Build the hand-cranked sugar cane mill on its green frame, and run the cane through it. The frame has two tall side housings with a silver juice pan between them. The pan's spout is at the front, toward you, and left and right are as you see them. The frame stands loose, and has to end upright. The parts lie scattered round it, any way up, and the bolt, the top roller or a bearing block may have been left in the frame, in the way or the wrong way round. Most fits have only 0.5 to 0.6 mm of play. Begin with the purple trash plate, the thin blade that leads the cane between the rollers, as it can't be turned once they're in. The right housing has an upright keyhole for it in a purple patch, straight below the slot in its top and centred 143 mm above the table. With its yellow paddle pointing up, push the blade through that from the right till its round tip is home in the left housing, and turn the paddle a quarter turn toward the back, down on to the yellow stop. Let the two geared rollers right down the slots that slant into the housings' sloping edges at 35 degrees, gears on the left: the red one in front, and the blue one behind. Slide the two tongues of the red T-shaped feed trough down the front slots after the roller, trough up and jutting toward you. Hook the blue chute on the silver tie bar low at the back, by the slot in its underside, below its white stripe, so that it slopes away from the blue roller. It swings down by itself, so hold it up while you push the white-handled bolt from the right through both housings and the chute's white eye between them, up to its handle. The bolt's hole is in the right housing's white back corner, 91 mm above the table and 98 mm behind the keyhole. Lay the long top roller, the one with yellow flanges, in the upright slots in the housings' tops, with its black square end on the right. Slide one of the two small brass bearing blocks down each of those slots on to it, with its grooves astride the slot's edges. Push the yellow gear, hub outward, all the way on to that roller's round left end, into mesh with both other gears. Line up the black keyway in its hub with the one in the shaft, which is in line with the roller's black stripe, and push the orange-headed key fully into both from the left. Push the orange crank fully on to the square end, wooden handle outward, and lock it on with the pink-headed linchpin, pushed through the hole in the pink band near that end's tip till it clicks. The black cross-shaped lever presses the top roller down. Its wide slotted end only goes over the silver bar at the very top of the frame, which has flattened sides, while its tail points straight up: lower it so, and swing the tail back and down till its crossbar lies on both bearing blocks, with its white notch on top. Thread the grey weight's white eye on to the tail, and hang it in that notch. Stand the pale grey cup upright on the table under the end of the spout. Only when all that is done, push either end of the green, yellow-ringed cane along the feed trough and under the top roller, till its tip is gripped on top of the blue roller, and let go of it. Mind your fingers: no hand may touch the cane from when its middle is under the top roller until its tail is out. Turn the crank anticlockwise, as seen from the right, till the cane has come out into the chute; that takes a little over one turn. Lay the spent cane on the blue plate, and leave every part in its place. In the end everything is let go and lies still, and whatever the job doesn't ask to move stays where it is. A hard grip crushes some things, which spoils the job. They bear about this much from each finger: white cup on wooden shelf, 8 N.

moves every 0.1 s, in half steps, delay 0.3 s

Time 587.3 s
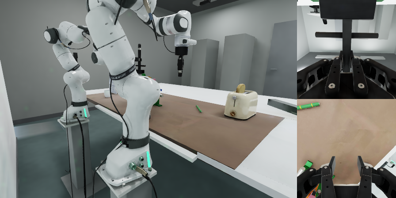C513 R549520485500600501473501404048e468447398 L485493549579501561439500579017e333449557

L494526502
L494532502
L494534502
L496530501496500498490
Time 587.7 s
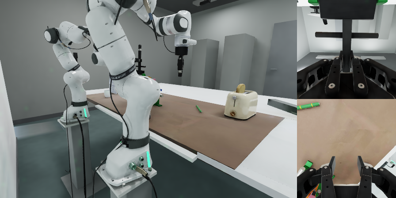C513 R549520485500600501473501404048e468447398 L485494549579501561439500579017e334449557

L496526501
L494524502496500498490
L493522500
L493522500
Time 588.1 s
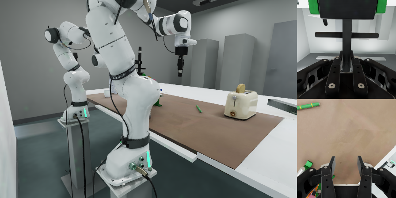C513 R549520485500600501473501404048e468447398 L485498549579502561439500579017e335449557

L493522500
L494522499
L494522499
L494520499
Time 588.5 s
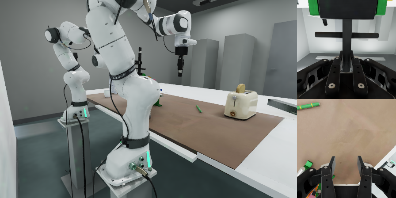C513 R549520485500600501473501404048e468447398 L485498550579502561439500579017e335449557

L497520499
L497520499
L499520498
L499520498
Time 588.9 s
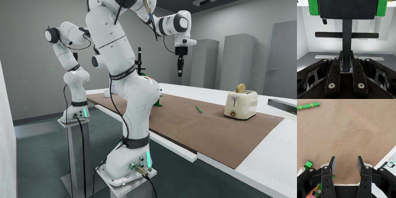C513 R549520485500600501473501404048e468447398 L485498550579501562438502579017e335449557

L505516504494502509490
L513512508489500515490
L523516516480500528490
L530518523469500540490
L534522525464502549490
L534526525460502552490
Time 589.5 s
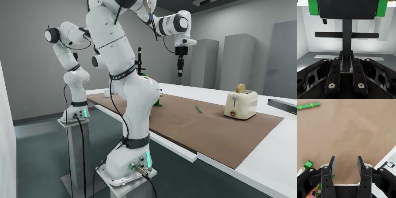C513 R549520485500600501473501404048e468447398 L485498550579502562438502579017e335449557

L529528521460502552490
L527528518462502550490
L526530516462502550490
L526532516464502549490
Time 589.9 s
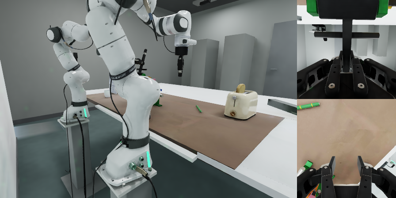C513 R549520485500600501473501404048e468447398 L490500554576523560438502578017e336448559

L525534515464504549490
L523534513464504549490
L520536511464504549490
L518536509464504549490
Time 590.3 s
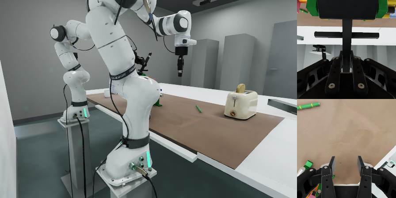C513 R549520485500600501473501404048e468447398 L495503558566553553437502577017e341447562

L516536509464504549490
L515536507464504549490
L511538505464504549490
L509538503464504549490
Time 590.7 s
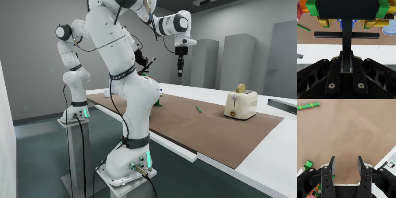C513 R549520485500600501473501404048e468447398 L498508560553574541437502577017e349446564

L507536500465504548490
L504532499467506544490
L503524498472506536490
L501516497475506531490
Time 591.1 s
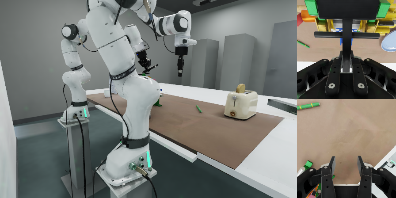C513 R549520485500600501473501404048e468447398 L500514562534590527436501577017e359446564

L499510496477506526490
L498506494478508525490
L498504494477508523490
L499506496477508523490
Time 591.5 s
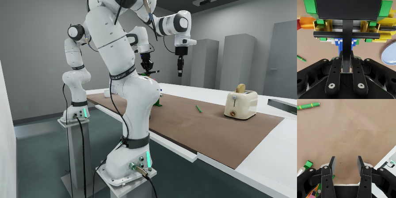C513 R549520485500600501473501404048e468447398 L501520563518597516435499576017e369447562

L501508494481508518490
L502506496485508513490
L502506496488508508490
L502506496489508505490
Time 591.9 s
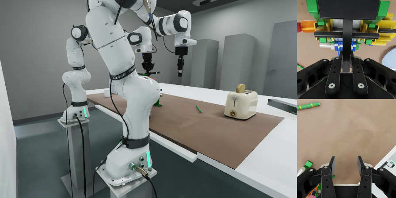C513 R549520485500600501473501404048e468447398 L501521562509599510435499576017e374448561

L502506496491508504490
L502506496491508504490
L502506496491508504490
L502506496491508504490
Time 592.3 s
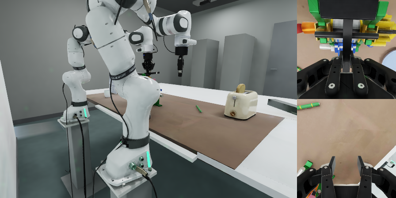C513 R549520485500600501473501404048e468447398 L501521562505600507435498576017e377448561

L502506496491508504490
L502504499497504502490
L501500502500500500490
L501500502500500500526
L501500502500500500526
L501500502500500500526
L500498500500502500516
L501490497
L501486497
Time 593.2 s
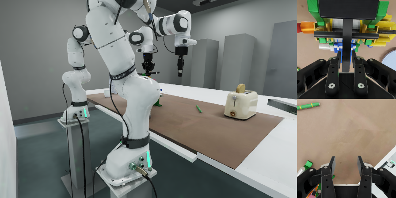C513 R549520485500600501473501404048e468447398 L501522563505600508434497575033e377448561

L499486496
L499488496
L499490496
L496494498
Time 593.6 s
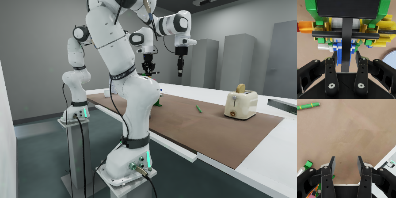C513 R549520485500600501473501404048e468447398 L501523563504600508434497575043e378448561

L494496499
L494498499
R477512487498488501526 L494480499
R451526475498474504526 L493464497
